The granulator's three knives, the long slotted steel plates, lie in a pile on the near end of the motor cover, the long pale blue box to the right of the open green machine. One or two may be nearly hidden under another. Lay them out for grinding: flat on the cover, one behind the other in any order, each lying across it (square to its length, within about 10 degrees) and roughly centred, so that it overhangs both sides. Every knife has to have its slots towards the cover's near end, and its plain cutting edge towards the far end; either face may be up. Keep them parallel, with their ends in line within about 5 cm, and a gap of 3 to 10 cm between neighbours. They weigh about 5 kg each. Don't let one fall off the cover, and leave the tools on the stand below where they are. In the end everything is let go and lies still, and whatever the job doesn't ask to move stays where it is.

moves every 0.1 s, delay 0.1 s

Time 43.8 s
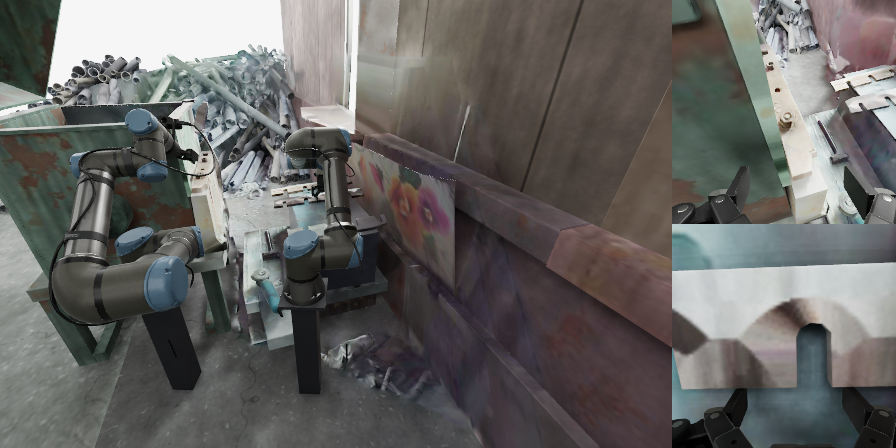C528 R485683652506600500598494518087 L355584532488558580599510507087

R496500515500496499500
R495500515500496499500
R495500515500497500500
R494501515500497500500
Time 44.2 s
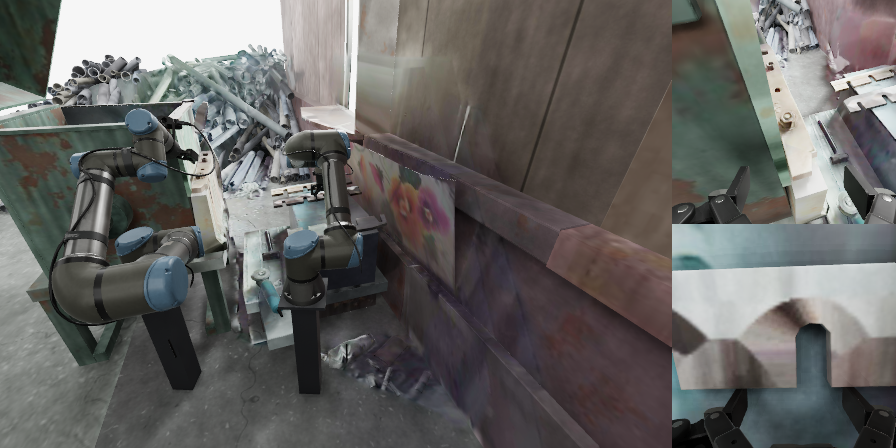C528 R484682657507600500597493523087 L355584532488558580599510507087

R494501513
R495501512
R497501507
R498501504
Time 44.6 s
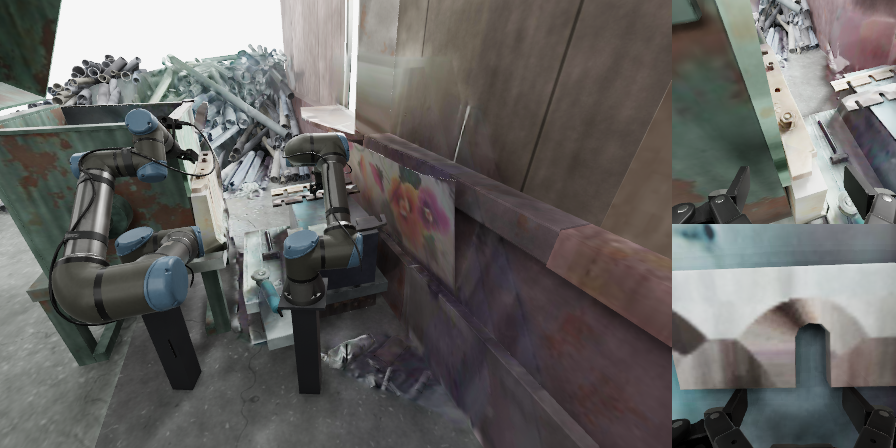C528 R482682661507600500597493525087 L355584532488558580599510507087

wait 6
R500495497
R501488493
R506474486
R511464482498500500500
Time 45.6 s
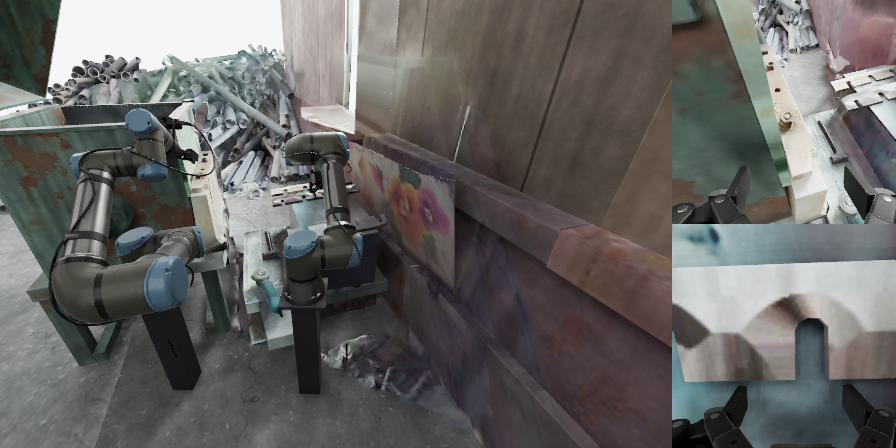C528 R482679659507600500597493525087 L355584532488558580599510507087

R523463466496501499500
R532467453494502499500
R539476441493502498500
R541481440492502498500
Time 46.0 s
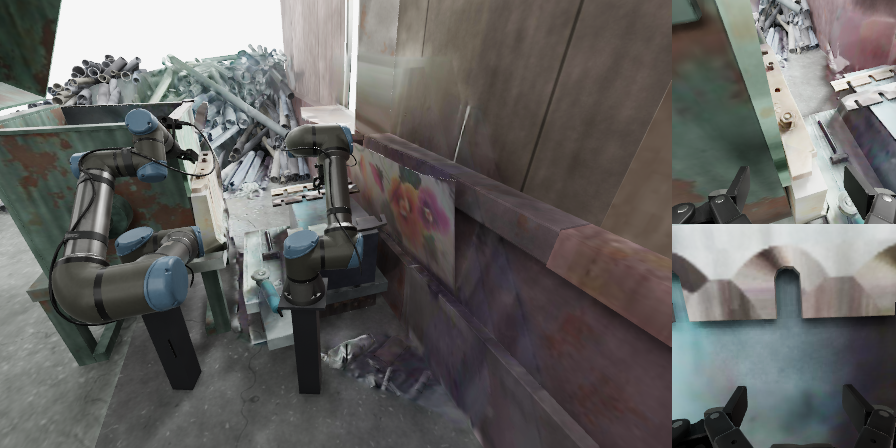C528 R492666644508599493597494523087 L355584532488558580599510507087

R541488438492502498500
R542489438492503498500
R542493437492502498500
R542495437492502498500
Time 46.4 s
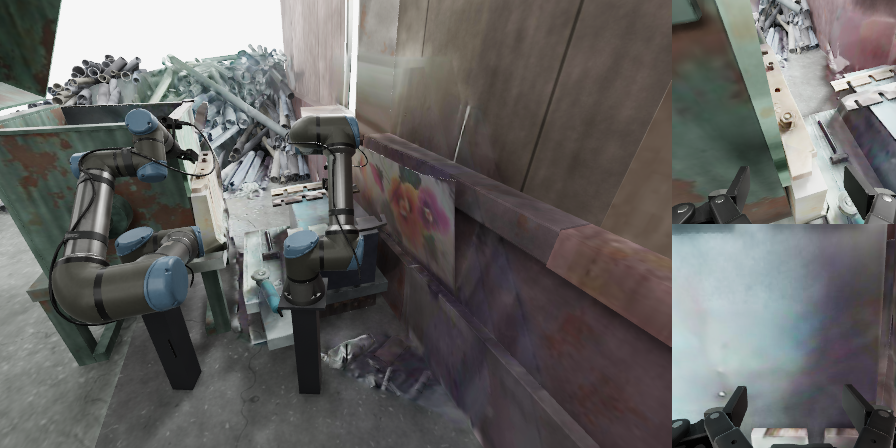C528 R507662621510598483598493521087 L355584532488558580599510507087

R539500441493502499500
R536501446494502499500
R527503459496501499500
R521503468497500499500
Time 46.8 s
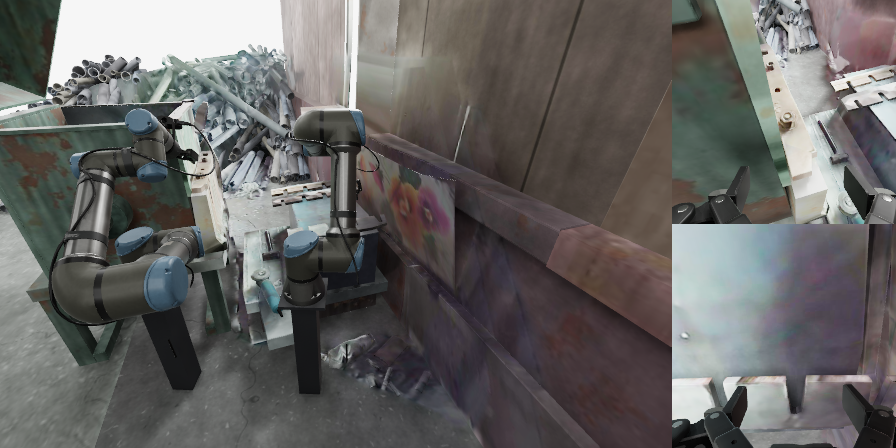C528 R520662601511596475598494520087 L355584532488558580599510507087

R511503484
R506501493
hold
hold
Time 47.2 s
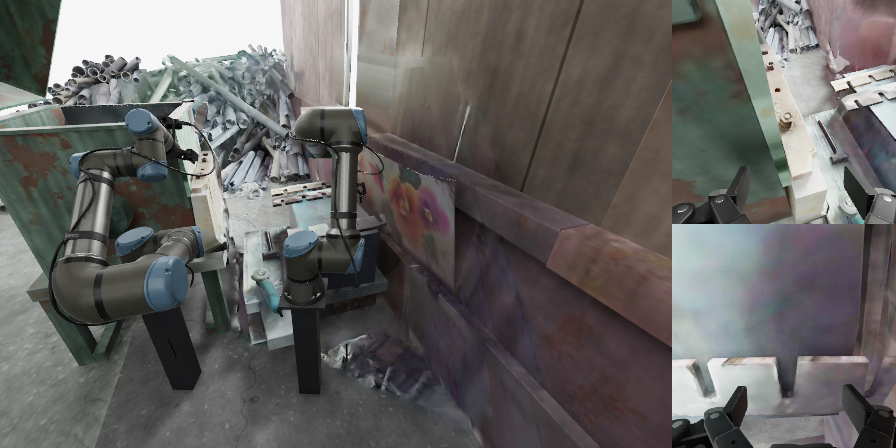C528 R522663597512596474598493520087 L355584532488558580599510507087

R500511501507500501500
R500521503514499503500
R499533503523499505500
R499535504527498506500
R499533501521499504500
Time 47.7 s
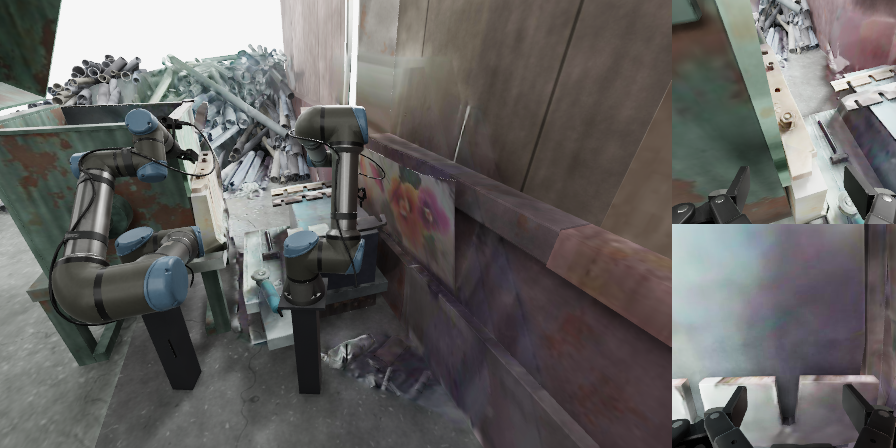C528 R522673599507600498598493519087 L355584532488558580599510507087

R499526501512499503500
R500519500503500501500
R500517499
R500512498
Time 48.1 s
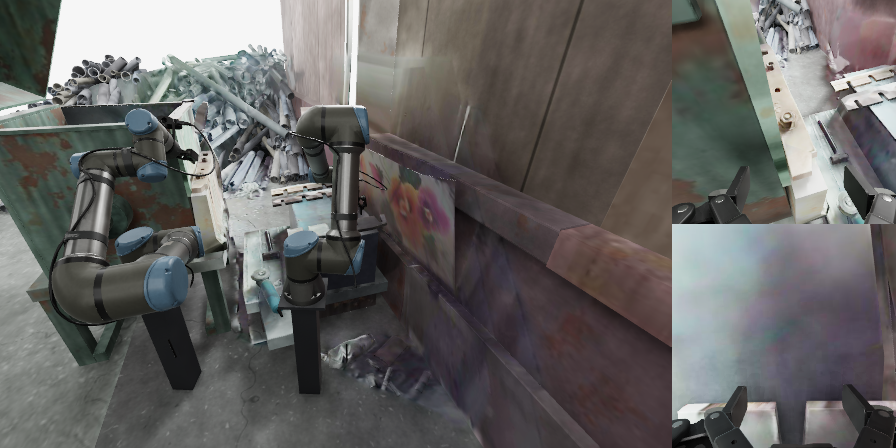C528 R522681599505599509598493519087 L355584532488558580599510507087

R500510498
R500507497
R500506496
R501504495
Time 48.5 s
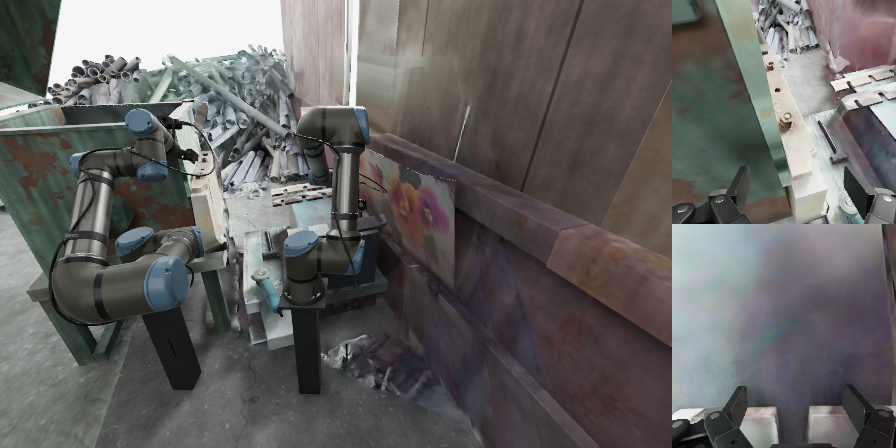C528 R522683598505599509598493519087 L355584532488558580599510507087

R501502494
R501501494
R501500494
R502501493500502500500
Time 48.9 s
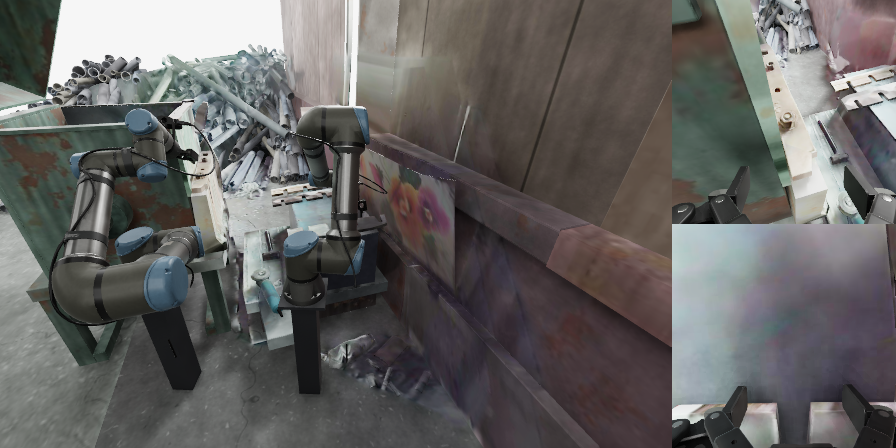C528 R522683597505599509598493519087 L355584532488558580599510507087

R503501492500503500500
R503501490500504500500
R503501489499504500500
R504502488499505500500
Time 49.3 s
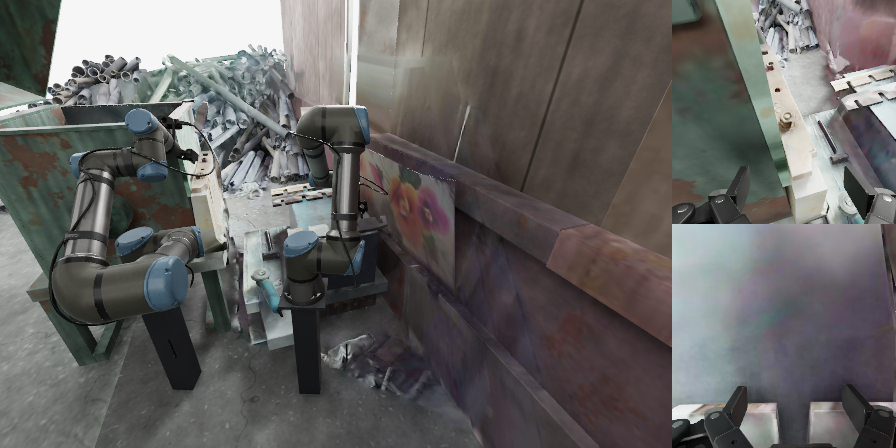C528 R523683594505599509599493515087 L355584532488558580599510507087

R504502488500505500500
R504502487500505500500
R503501488500505501500
R503501488500505501500
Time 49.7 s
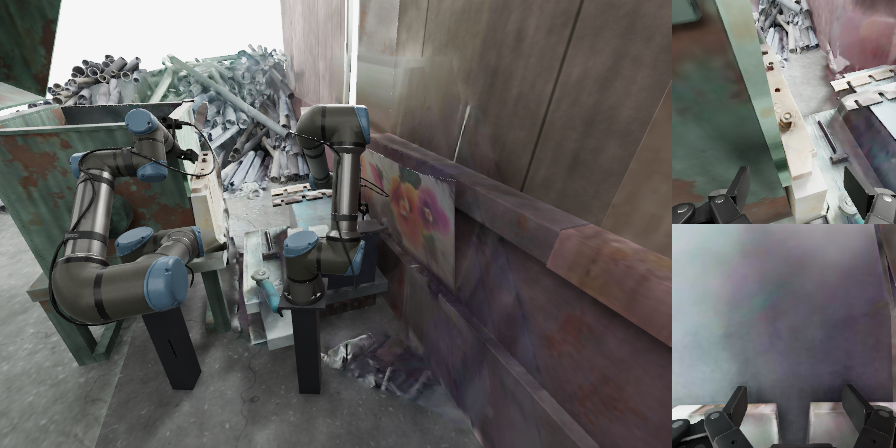C528 R525683590506599509599494509087 L355584532488558580599510507087

R502501488500505501500
R502501488500505500500
R502501488500505500500
R502501488500504500500
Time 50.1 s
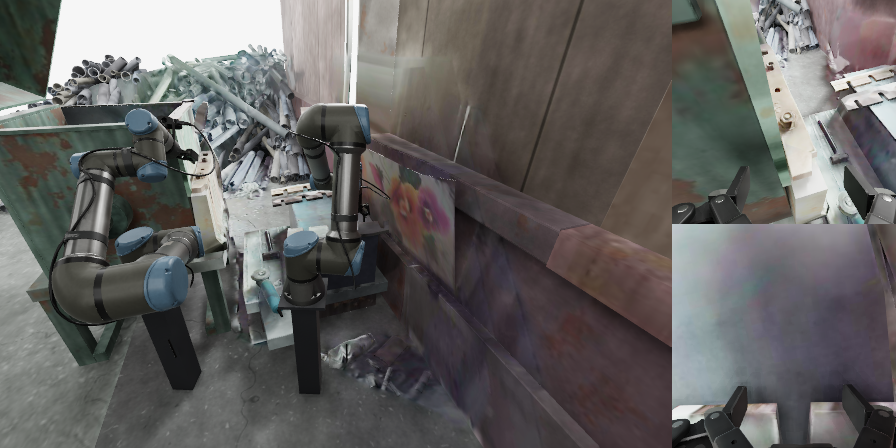C528 R525684586506599509600494503087 L355584532488558580599510507087

R502501489500504500500
R501501493
R501501496
hold
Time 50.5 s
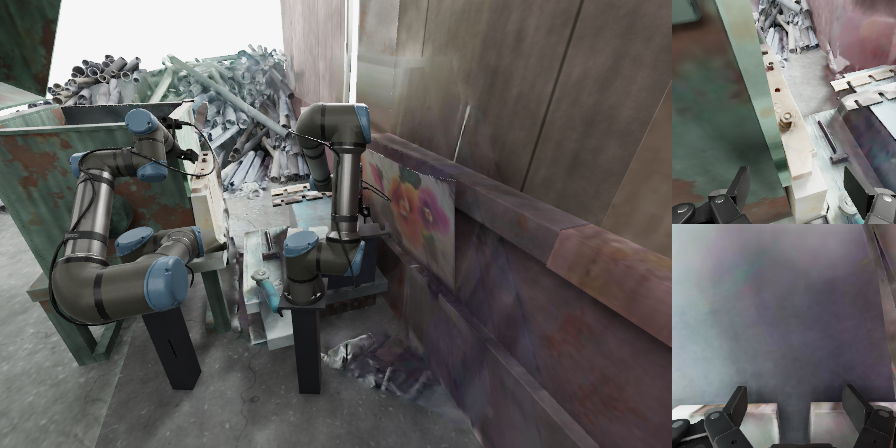C528 R526684584506599509600494500087 L355584532488558580599510507087

hold
R500494503
R500487507
R491473505499490500500
R481464500499479499500
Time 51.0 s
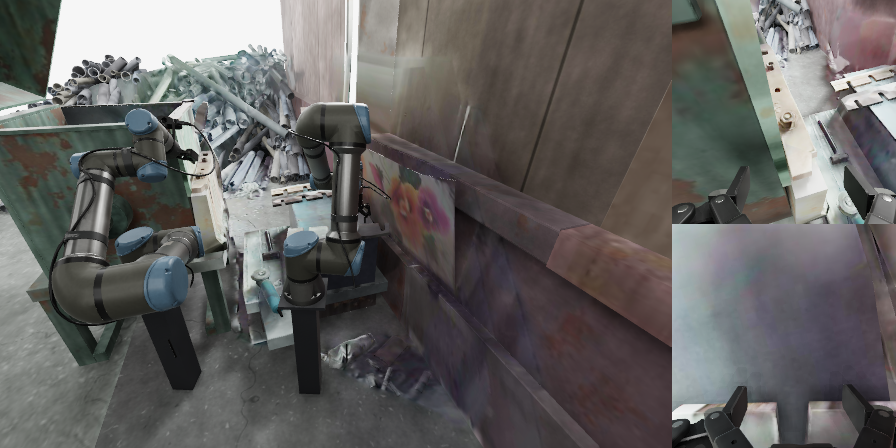C528 R525680585506599508600494502087 L355584532488558580599510507087

R464466492498464498500
R453475489497458498500
R448487485496453498500
R450491486496453498500
